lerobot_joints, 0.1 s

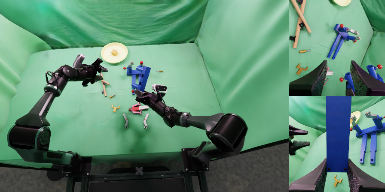R joints 43 86 -28 9 -38 38, 300 -36 167, 74 60 -30, 29 -69 -67, 34. L joints -8 91 -71 -38 46 -27, 389 152 205, 42 -55 -72, 40 -60 69, 45. Camera -89 -36 883, 45 -2 -89, -3 -100 1
{"right_j1.pos": 42.8, "right_j2.pos": 86.3, "right_j3.pos": -28.4, "right_j4.pos": 9.1, "right_j5.pos": -38.5, "right_j6.pos": 37.5, "right_grip.pos": 34, "left_j1.pos": -7.8, "left_j2.pos": 90.6, "left_j3.pos": -71.4, "left_j4.pos": -38.2, "left_j5.pos": 46.2, "left_j6.pos": -27.1, "left_grip.pos": 45}

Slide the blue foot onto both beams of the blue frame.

{"right_j1.pos": 44.0, "right_j2.pos": 88.4, "right_j3.pos": -26.6, "right_j4.pos": 11.4, "right_j5.pos": -53.7, "right_j6.pos": 34.1, "right_grip.pos": 23, "left_j1.pos": -6.9, "left_j2.pos": 96.7, "left_j3.pos": -81.2, "left_j4.pos": -58.4, "left_j5.pos": 56.9, "left_j6.pos": -25.6, "left_grip.pos": 45}
